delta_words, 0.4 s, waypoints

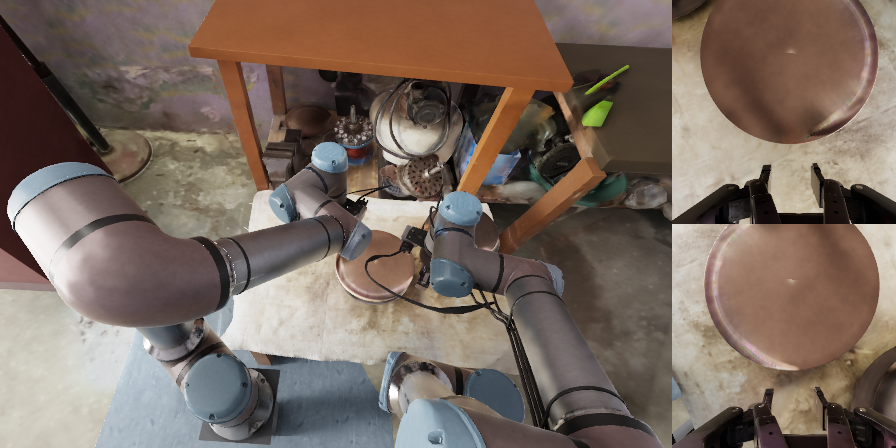R 244 846 414, -1 100 1, 47 0 88, 44. L 1 847 542, 1 100 -1, -47 0 -88, 43. Camera 951, 1 82 57, 100 -2 0

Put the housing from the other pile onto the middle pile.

R right 4 up 1 away 2 close 40 L right 5 up 2 away 2 tipaway 0 close 39
